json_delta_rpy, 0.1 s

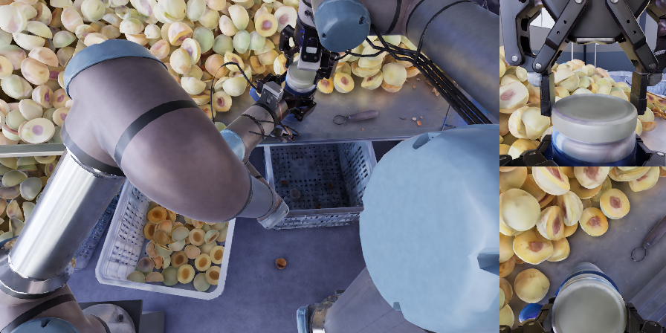R 579 -173 173, 2 -3 -100, -67 -74 1, 78. L 584 -178 130, 73 -66 -18, -67 -74 0, 83. Camera 75 -2 760, 40 -4 -92, -5 -100 3

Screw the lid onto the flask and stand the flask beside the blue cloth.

{"right": {"position": {"x": -0.6, "y": 0.0, "z": 0.0}, "rotation": {"roll": 0.3, "pitch": -0.3, "yaw": -8.0}, "grip": 0.43}, "left": {"grip": 0.49}}
